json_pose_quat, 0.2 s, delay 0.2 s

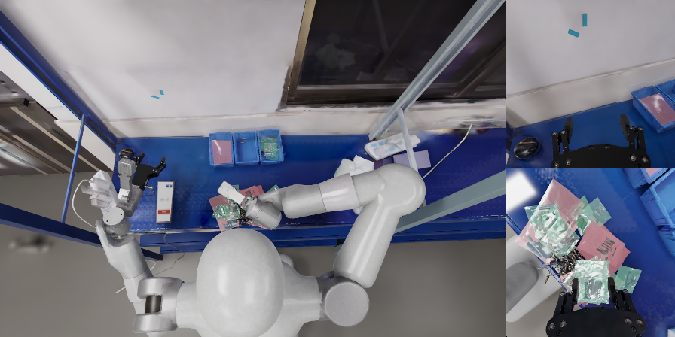R 301 -16 108, 33 13 -94, 82 -53 22, 43. L 463 333 197, 93 -23 -27, -24 -97 -1, 71. Camera 37 -11 1163, 36 -1 -93, -3 -100 0
{"right": {"position": [0.301, -0.016, 0.108], "rotation": [0.026, 0.856, 0.486, 0.177], "gripper": 0.043}, "left": {"position": [0.463, 0.333, 0.197], "rotation": [0.069, 0.792, -0.101, 0.599], "gripper": 0.071}}

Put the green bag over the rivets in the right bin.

{"right": {"position": [0.342, -0.028, 0.108], "rotation": [0.017, 0.838, 0.519, 0.166], "gripper": 0.033}}
